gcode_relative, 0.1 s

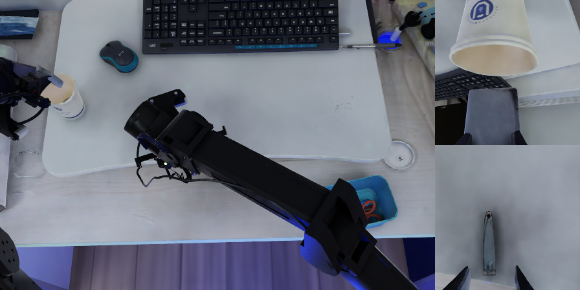R 375 129 29, 43 10 -90, 28 -96 3, 34. L 477 377 151, 62 -40 -67, 53 85 -1, 29. Camera 2 1 864, 41 7 -91, -1 -100 -8

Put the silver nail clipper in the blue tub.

T1 G91 G1 X0.0 Y0.0 Z0.0 A0.0 B0.0 C0.0 S33.6
T2 G91 G1 X0.0 Y0.0 Z0.0 A0.0 B0.0 C0.0 S0.0
